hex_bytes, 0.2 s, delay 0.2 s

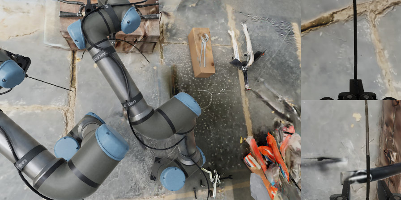R -59 772 470, 0 100 0, -10 0 99, 37. L -440 815 267, 0 100 0, -28 0 -96, 2. Camera 1131, 16 97 20, 99 -16 0

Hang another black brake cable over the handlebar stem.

7FF803816800800800518800800800800800800FF9
